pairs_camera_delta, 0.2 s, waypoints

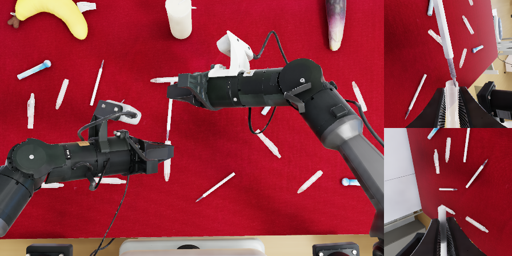R -29 -63 646, -85 -1 53, 53 11 84, 5. L -48 39 646, 81 -6 58, 58 16 -80, 10. Camera 853, -1 -5 -100

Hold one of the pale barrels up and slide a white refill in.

R: position x=+2 y=+5 z=+5 rotation rx=+0.0 ry=+0.6 rz=+0.6 grip=-5 | L: position x=+0 y=+0 z=+0 grip=-10
